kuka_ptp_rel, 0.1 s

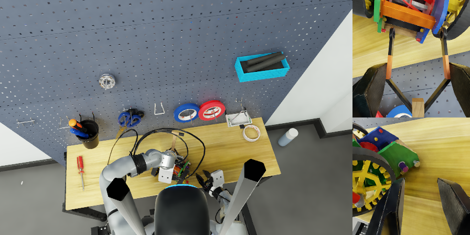R joints -3 -4 -7 26 9 -7 40, 251 -109 49, 78 52 -35, 42 -85 -32, 35. L joints -82 38 -81 4 47 -30 -59, 298 16 151, 34 -11 -93, 27 96 -2, 64. Camera 6 17 1128, 43 -3 -90, -4 -100 1

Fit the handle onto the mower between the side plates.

R: GRIP(34.6)
L: PTP_REL {A1 -0.40, A2 -1.46, A3 -1.05, A4 2.12, A5 4.55, A6 -1.19, A7 4.74}
L: GRIP(50.1)
